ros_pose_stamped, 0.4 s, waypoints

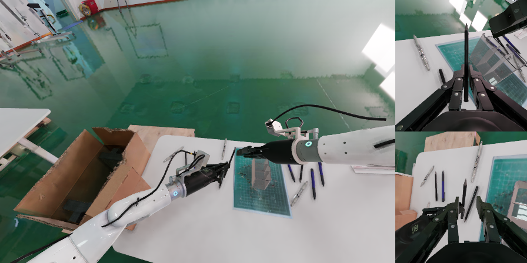R 565 -7 165, 33 59 -74, 22 -81 -54, 31. L 534 51 101, 69 -59 -42, -49 -81 32, 8. Camera 215 21 707, 61 26 -75, 25 -96 -12
right_pose: {position: {x: 0.5646, y: -0.0066, z: 0.1646}, orientation: {x: -0.931, y: -0.057, z: -0.195, w: 0.304}}
right_gripper: {position: 0.0314}
left_pose: {position: {x: 0.5337, y: 0.0509, z: 0.1008}, orientation: {x: 0.829, y: -0.145, z: 0.466, w: 0.272}}
left_gripper: {position: 0.0076}

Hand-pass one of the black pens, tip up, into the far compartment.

right_pose: {position: {x: 0.5638, y: -0.0050, z: 0.1644}, orientation: {x: -0.929, y: -0.058, z: -0.193, w: 0.312}}
right_gripper: {position: 0.0322}
left_pose: {position: {x: 0.5259, y: 0.0431, z: 0.1028}, orientation: {x: 0.822, y: -0.140, z: 0.480, w: 0.273}}
left_gripper: {position: 0.0000}
